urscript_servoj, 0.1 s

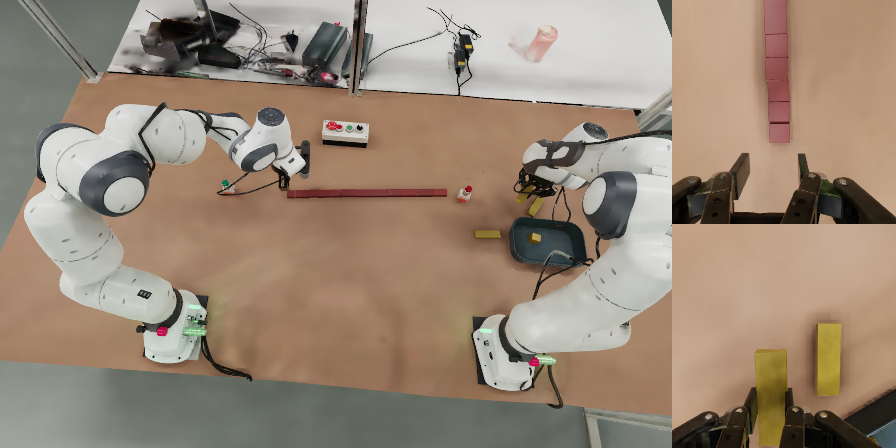R joints 4 17 -17 -133 11 147 14, 505 -640 70, -1 1 -100, -58 -82 0, 28. L joints -12 18 -23 -127 14 142 41, 460 217 96, 0 0 -100, -100 -9 0, 48. Camera -141 14 1178, 39 1 -92, 8 -100 2
servoj([0.0682, 0.2885, -0.2941, -2.3179, 0.2003, 2.5648, 0.2506]) # right
rq_move(175) # right
servoj([-0.2147, 0.3118, -0.3974, -2.2183, 0.2450, 2.4812, 0.7160]) # left
rq_move(117) # left

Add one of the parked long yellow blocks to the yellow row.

servoj([0.1257, 0.0740, -0.3260, -2.4086, 0.0624, 2.4672, 0.4420]) # right
rq_move(255) # right
